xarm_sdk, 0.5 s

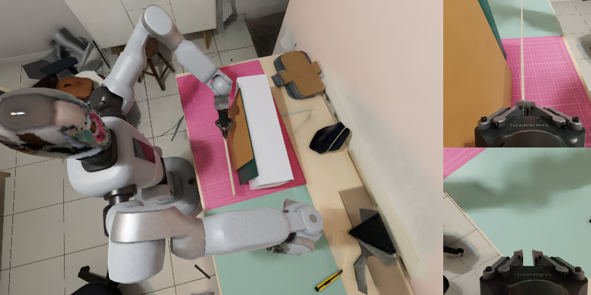R 452 -455 390, -13 -36 -92, 86 -51 8, 15. L 430 69 152, -8 -66 -75, -99 10 1, 2. Camera 319 -267 1168, 7 28 -96, 97 -25 0
right.set_servo_cartesian([452.2, -455.5, 389.9, 175.0, 21.9, 57.6])
right.set_gripper_position(129)
left.set_servo_cartesian([430.3, 69.3, 151.5, 178.9, -41.6, -95.3])
left.set_gripper_position(18)

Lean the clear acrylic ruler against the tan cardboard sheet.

right.set_servo_cartesian([452.3, -455.5, 390.1, 175.0, 22.0, 57.6])
right.set_gripper_position(139)
left.set_servo_cartesian([442.1, 68.9, 143.3, 177.2, -41.4, -94.1])
left.set_gripper_position(0)
